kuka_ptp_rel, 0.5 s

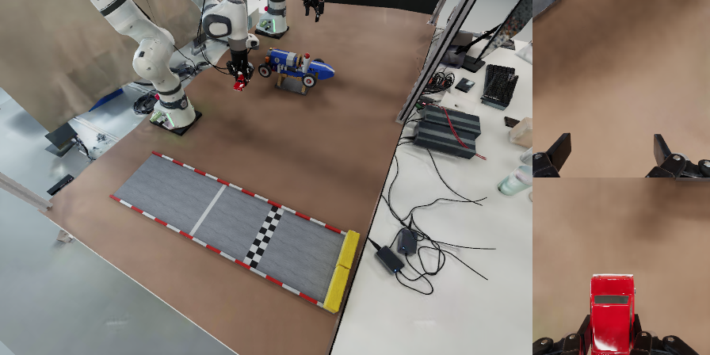R joints 25 -23 28 -165 17 141 -61, 215 -269 144, -2 -2 -100, 99 15 -2, 44. L joints 10 -33 -42 -155 -27 127 109, 322 337 222, 0 0 -100, -87 48 0, 87. Camera 846 -1128 869, -28 48 -83, 87 49 -2

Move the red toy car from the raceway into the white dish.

R: PTP_REL {A1 1.72, A2 6.59, A3 5.93, A4 5.49, A5 -2.37, A6 1.55, A7 -2.96}
R: GRIP(4.4)
L: PTP_REL {A1 0.18, A2 0.45, A3 -0.17, A4 0.37, A5 0.09, A6 -0.02, A7 -0.10}
L: GRIP(87.6)
